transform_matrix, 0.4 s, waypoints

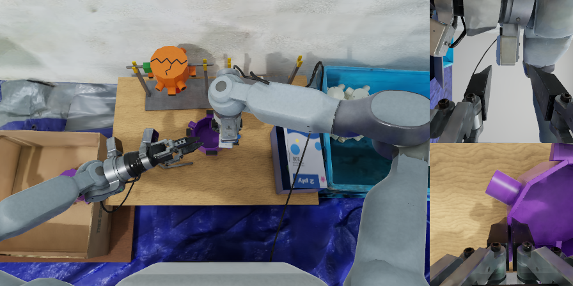R 451 -23 238, 0 0 -100, 0 100 0, 4. L 364 56 446, 28 -94 17, 6 19 98, 38. Camera 143 1 1184, 28 1 -96, 0 -100 -2
right matrix: -1.000 0.002 -0.002 0.451 0.002 1.000 0.002 -0.023 0.002 0.002 -1.000 0.238; gripper: 0.004
left matrix: 0.957 0.065 0.284 0.364 0.268 0.191 -0.944 0.056 -0.115 0.979 0.165 0.446; gripper: 0.038

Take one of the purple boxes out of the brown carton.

right matrix: -1.000 0.000 -0.007 0.448 0.000 1.000 0.001 -0.025 0.007 0.001 -1.000 0.207; gripper: 0.000
